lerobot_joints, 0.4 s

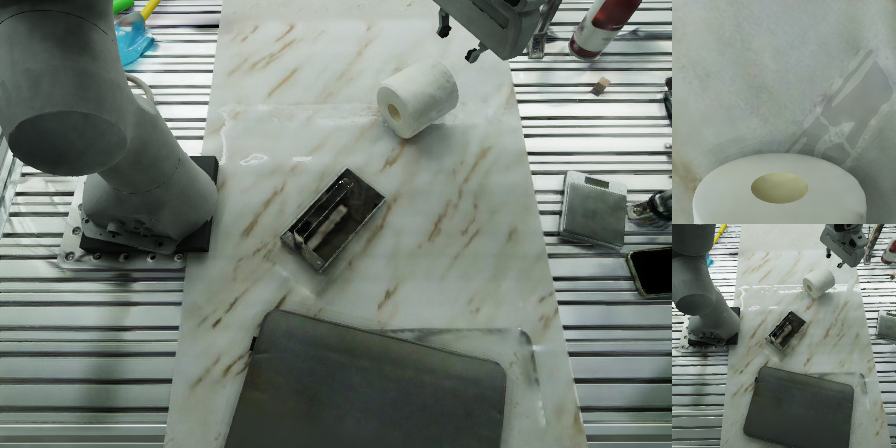R joints 20 25 9 -118 -9 128 42, 479 247 141, -20 -17 -97, 60 -80 2, 56. Camera 279 -318 709, -1 38 -92, 100 0 -1
{"j1.pos": 19.5, "j2.pos": 25.5, "j3.pos": 8.7, "j4.pos": -117.7, "j5.pos": -8.6, "j6.pos": 127.9, "j7.pos": 42.5, "grip.pos": 72}

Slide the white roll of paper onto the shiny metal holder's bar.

{"j1.pos": 19.3, "j2.pos": 26.1, "j3.pos": 8.6, "j4.pos": -117.0, "j5.pos": -7.8, "j6.pos": 127.6, "j7.pos": 41.9, "grip.pos": 72}
